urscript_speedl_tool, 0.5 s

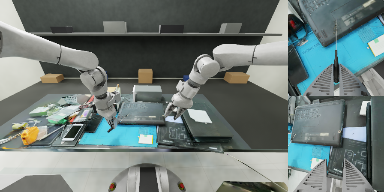R 156 444 526, -28 94 18, 96 27 6, 49. L -181 501 507, 6 98 17, 84 5 -54, 14. Base. Camera 580, 0 50 87, 100 0 0

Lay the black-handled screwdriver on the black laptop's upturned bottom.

speedl(in_tool([0.000, 0.000, 0.000, 0.00, 0.00, 0.00]), a=5) # right
rq_move(148) # right
speedl(in_tool([0.114, -0.011, 0.013, -0.04, 0.04, 0.70]), a=5) # left
rq_move(236) # left
set_base([0.000, 0.000, 0.000])
